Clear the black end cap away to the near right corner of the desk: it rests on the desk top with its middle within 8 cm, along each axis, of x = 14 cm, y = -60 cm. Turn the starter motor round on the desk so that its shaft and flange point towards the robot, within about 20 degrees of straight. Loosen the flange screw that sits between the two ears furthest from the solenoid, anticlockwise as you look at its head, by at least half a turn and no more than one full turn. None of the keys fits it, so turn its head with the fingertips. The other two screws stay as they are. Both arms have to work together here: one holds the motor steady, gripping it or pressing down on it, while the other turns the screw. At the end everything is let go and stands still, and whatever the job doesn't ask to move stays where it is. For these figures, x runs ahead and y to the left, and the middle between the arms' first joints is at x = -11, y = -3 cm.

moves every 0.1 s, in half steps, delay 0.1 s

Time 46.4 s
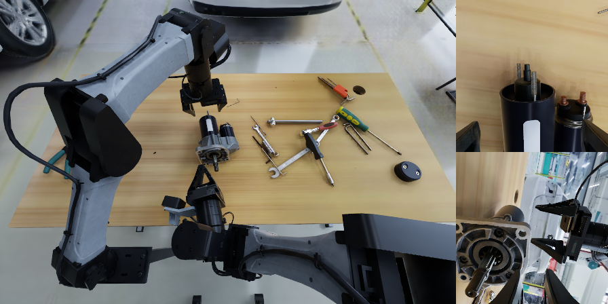C563 R483609294479516597478403511019 L483613343501600506598498520076

hold
hold
hold
hold
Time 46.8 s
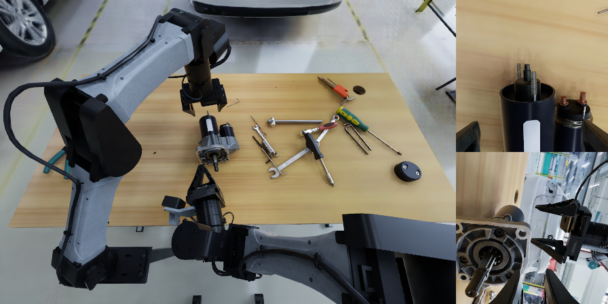C563 R483609294479516597478403511019 L483613343501600506598498520076

hold
hold
hold
hold
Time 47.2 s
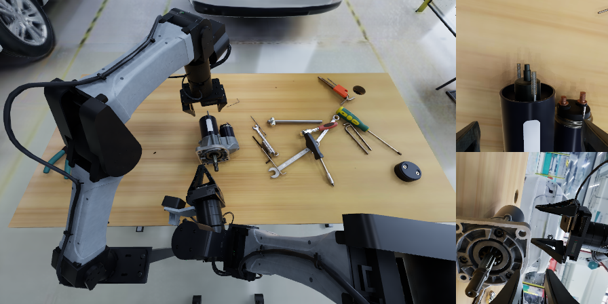C563 R483609294479516597478403511019 L483613343501600506598498520076

done
